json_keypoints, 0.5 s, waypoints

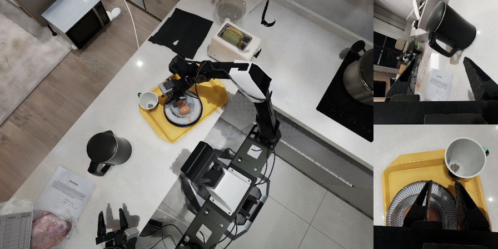R 453 -148 142, 36 64 -68, 89 -45 5, 32. L 322 316 228, 80 -54 -25, -48 -34 -81, 67. Camera 207 29 911, 13 -18 -98, -80 -59 0
{"right": {"points": [409.3, -225.5, 223.3, 429.3, -136.8, 140.8, 475.9, -160.2, 143.4]}, "left": {"points": [225.9, 381.4, 257.7, 301.1, 301.3, 192.8, 343.0, 330.9, 262.9]}}

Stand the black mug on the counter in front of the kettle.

{"right": {"points": [433.2, -174.5, 216.9, 461.1, -84.8, 138.5, 503.3, -107.7, 142.1]}, "left": {"points": [225.9, 381.4, 257.8, 300.8, 301.1, 192.4, 343.3, 331.0, 263.5]}}
